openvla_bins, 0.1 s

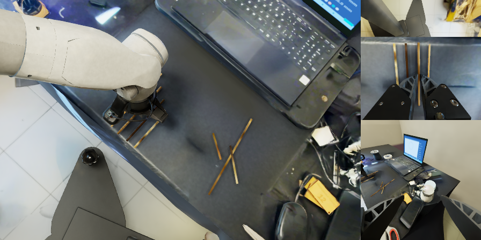R 425 210 617, -6 -62 78, 100 -1 6, 82. L -90 -25 881, -8 26 96, -76 -64 10, 4. Camera 862, 8 -26 -96

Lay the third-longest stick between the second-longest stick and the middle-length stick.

128 128 128 128 128 128 255 128 128 128 128 128 128 50
